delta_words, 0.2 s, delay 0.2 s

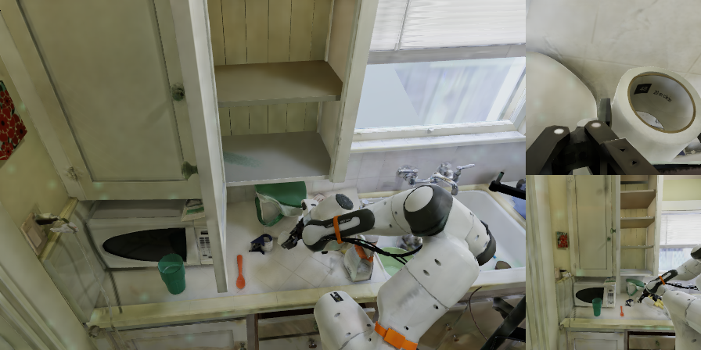R 96 1000 867, -49 83 26, -47 -1 -88, 61. Camera 1077, 0 61 79, 100 0 0

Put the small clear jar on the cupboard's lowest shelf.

R left 2 up 82 near 10 tipnear 2 cw 12 tipleft 3 close 41
